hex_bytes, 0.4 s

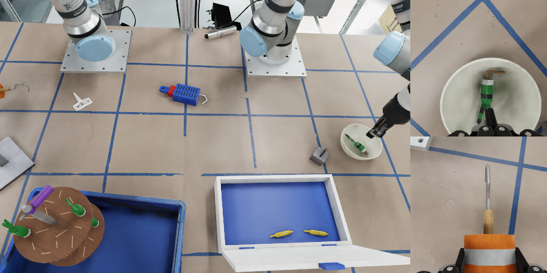R -680 741 585, 41 91 10, 23 0 -97, 55. L 583 715 440, 0 100 1, -67 0 -74, 0. Camera 813, 5 86 50, 100 -6 0

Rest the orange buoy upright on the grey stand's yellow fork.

890828766868830678D627FA7FF7FD800800800FFD
